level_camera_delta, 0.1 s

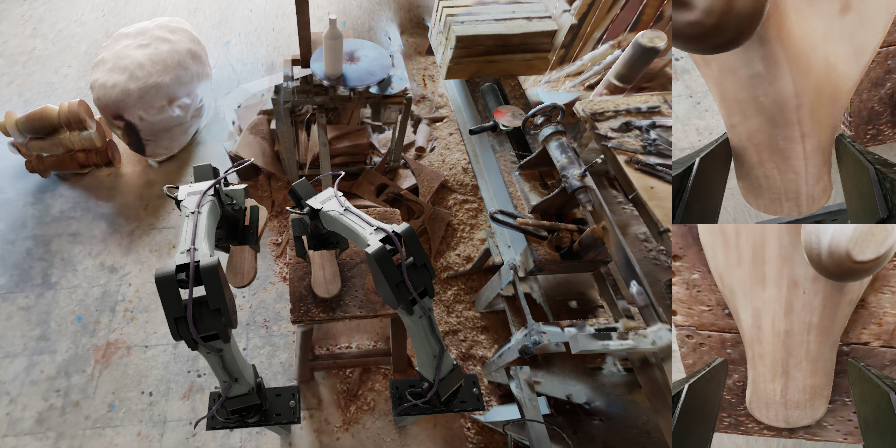R -45 911 485, -7 97 22, 98 3 18, 86. L -241 835 462, 18 95 24, 98 -18 -5, 74. Camera 952, 0 84 54, 100 0 0

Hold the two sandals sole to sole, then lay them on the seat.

R515452490498499498501 L508501501499500501459
